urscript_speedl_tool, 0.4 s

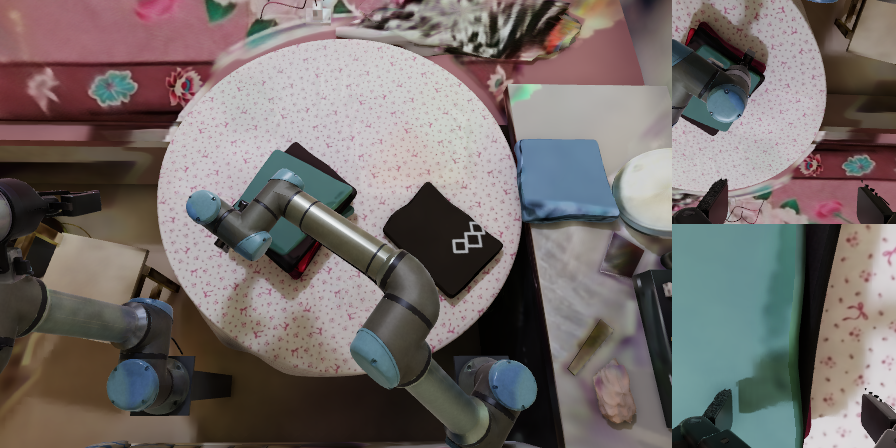R -241 1214 420, 9 98 16, -49 18 -85, 88. L -394 631 269, 1 87 49, -100 1 -1, 88. Camera 1355, 2 94 34, 100 -2 0

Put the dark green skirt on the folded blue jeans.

speedl(in_tool([0.001, 0.001, 0.003, 0.00, 0.00, 0.00]), a=5) # right
rq_move(12) # right
speedl(in_tool([0.000, 0.000, 0.000, 0.00, 0.00, 0.00]), a=5) # left
rq_move(0) # left
